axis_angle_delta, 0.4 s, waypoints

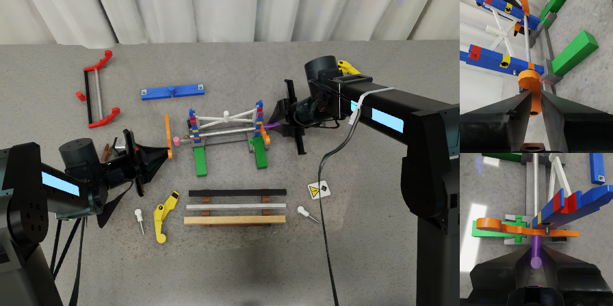R 492 -99 63, 19 52 -83, 97 4 25, 11. L 440 156 73, 46 -82 -34, -52 6 -85, 9. Camera 148 36 761, 37 -4 -93, -9 -100 0

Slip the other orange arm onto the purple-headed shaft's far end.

right position: 0.0 0.0 0.0; rotation: 0.97 0.25 -0.01 0.1; gripper: 0.0
left position: -0.2 -1.4 0.6; rotation: -0.98 -0.10 -0.16 6.0; gripper: 0.0
